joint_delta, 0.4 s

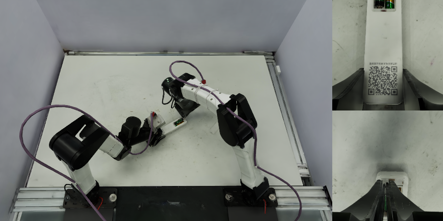R joints 39 127 103 -70 23 98, 349 -72 48, 21 -33 -92, -86 -51 -1, 0. L joints -37 102 23 53 19 8, 274 37 19, 48 -78 -41, -85 -53 1, 36. Camera -159 13 945, 51 0 -86, -1 -100 -1

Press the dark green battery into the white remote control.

R507509490504509503500 L500500500500500500464
